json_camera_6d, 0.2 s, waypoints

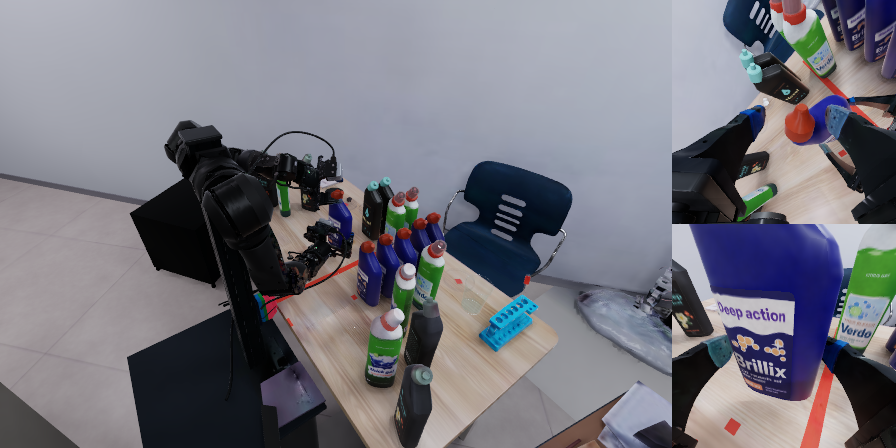R 13 18 1070, 50 -51 70, 87 32 -38, 85. L 14 -99 983, 74 25 62, -4 94 -32, 61. Camera 784, 0 -80 -60
{"right": {"position": [0.013, 0.018, 1.070], "rotation": [0.028, -0.795, -0.606, 0.866, 0.322, -0.382], "gripper": 0.085}, "left": {"position": [0.014, -0.099, 0.983], "rotation": [0.667, -0.215, -0.713, -0.042, 0.945, -0.325], "gripper": 0.061}}

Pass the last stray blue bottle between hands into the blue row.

{"right": {"position": [0.013, 0.018, 1.071], "rotation": [0.025, -0.794, -0.607, 0.867, 0.319, -0.382], "gripper": 0.044}, "left": {"position": [-0.007, -0.103, 0.969], "rotation": [0.677, -0.210, -0.705, -0.047, 0.944, -0.325], "gripper": 0.062}}
